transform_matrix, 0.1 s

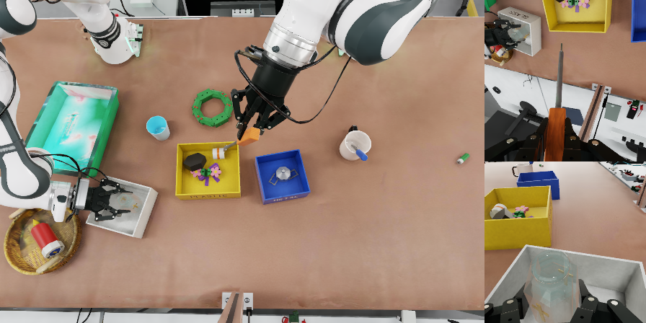R 673 -366 70, -1 86 -52, 100 1 0, 58. L 599 33 459, 55 -39 -74, 11 91 -39, 21. Camera 860 33 1039, -32 -1 -95, 0 100 -1
right matrix: 0.000 1.000 -0.006 0.673 0.516 0.005 0.856 -0.366 0.856 -0.003 -0.516 0.070; gripper: 0.058
left matrix: -0.831 0.108 0.546 0.599 -0.135 0.912 -0.386 0.033 -0.540 -0.395 -0.744 0.459; gripper: 0.021

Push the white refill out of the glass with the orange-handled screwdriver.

right matrix: 0.000 1.000 -0.006 0.672 0.517 0.005 0.856 -0.367 0.856 -0.003 -0.517 0.072; gripper: 0.072
left matrix: -0.831 0.108 0.546 0.599 -0.136 0.912 -0.386 0.033 -0.540 -0.395 -0.743 0.459; gripper: 0.000
